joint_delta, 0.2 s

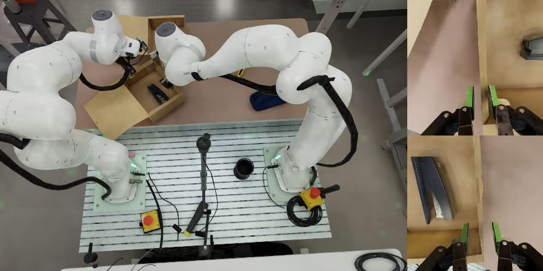R joints 44 17 15 -106 -5 123 28, 333 118 79, -1 0 -100, 59 -81 -1, 34. L joints -21 -18 10 -148 5 130 41, 409 331 83, 0 0 -100, -80 -60 0, 21. Camera -295 28 1081, 35 -2 -94, -6 -100 0

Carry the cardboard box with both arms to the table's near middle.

R501502499495495508504499 L499505502495497513502499
